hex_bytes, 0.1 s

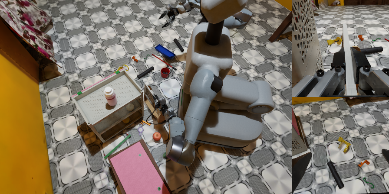R 113 831 1154, -81 57 -16, -22 -2 98, 101. L 55 1070 636, -49 15 86, 87 1 50, 9. Camera 1366, 0 87 50, 100 0 0

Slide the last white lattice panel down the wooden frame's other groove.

8008008008008008000007F5805805800800800FFF
